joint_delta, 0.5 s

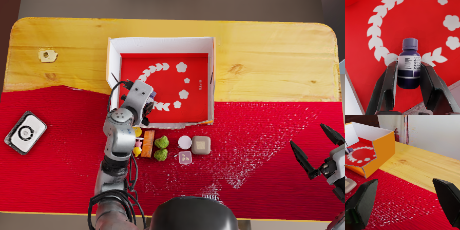R joints -4 -25 -51 -37 15 51 75, 239 -240 175, 80 50 -32, 52 -85 -2, 73. L joints -39 27 -5 -13 10 82 -43, 336 153 37, 54 -27 -80, -47 -88 -1, 26. Camera 147 18 842, 19 7 -98, 6 -100 -6

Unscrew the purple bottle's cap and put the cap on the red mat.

R465430667464530487473481 L592574540395428321378474
